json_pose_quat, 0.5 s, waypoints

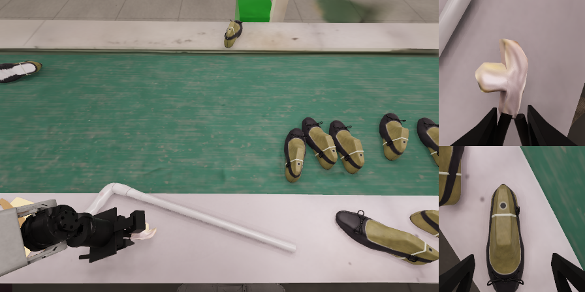R 313 -614 172, 16 25 -95, 87 -50 1, 73. L 272 292 77, 8 -32 -95, -97 -24 0, 29. Base. Head 0 57. Camera 161 62 679, 55 -1 -84, 0 -100 1
{"right": {"position": [0.313, -0.614, 0.172], "rotation": [0.069, -0.856, -0.495, -0.134], "gripper": 0.073}, "left": {"position": [0.272, 0.292, 0.077], "rotation": [0.101, 0.777, -0.607, 0.131], "gripper": 0.029}, "base": [0.000, 0.000, 0.000], "head": [0.000, 0.996]}

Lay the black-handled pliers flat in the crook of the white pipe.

{"right": {"gripper": 0.074}, "left": {"position": [0.269, 0.284, 0.042], "rotation": [0.105, 0.775, -0.609, 0.131], "gripper": 0.000}}
